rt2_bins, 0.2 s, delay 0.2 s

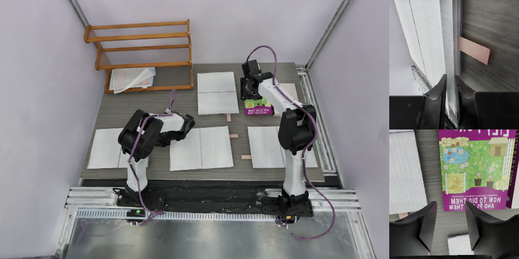R 489 -170 93, 53 -8 -85, 0 -100 9, 39. L 259 291 30, 21 77 -60, 3 -62 -78, 9. Camera -154 23 949, 47 7 -88, 6 -100 -5

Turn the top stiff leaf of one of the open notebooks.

0 128 128 128 128 128 128 146 128 129 128 130 128 128 227
